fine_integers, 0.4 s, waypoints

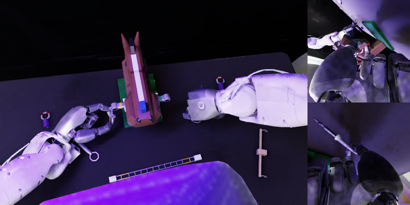R 467 -170 44, 33 -12 -94, -35 -94 0, 10, tips -44 -82 191, -42 -103 196, -27 -77 97, -7 -80 92, 12 -87 82. L 471 103 71, 4 -90 -43, 100 4 1, 12, tips -44 81 186, -43 108 192, -27 81 96, -7 82 90, 12 88 79. Camera 173 13 798, 42 -6 -91, -13 -99 0
46682,-17043,4360,29832,-5371,5382,1048,-4377,-8244,19107,-4229,-10330,19573,-2741,-7709,9712,-725,-7971,9216,1185,-8675,8180,47056,10344,7080,14910,15453,-9363,1249,-4358,8062,18615,-4276,10787,19213,-2669,8082,9621,-708,8199,8953,1209,8822,7900

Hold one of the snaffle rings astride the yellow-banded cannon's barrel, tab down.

46682,-17042,4360,29839,-5360,5377,186,-4382,-8232,19113,-4232,-10337,19576,-2739,-7707,9714,-724,-7968,9219,1185,-8675,8180,47378,9795,7146,14565,15465,-9472,0,-4361,8055,18618,-4275,10787,19213,-2664,8076,9631,-708,8199,8952,1208,8822,7900
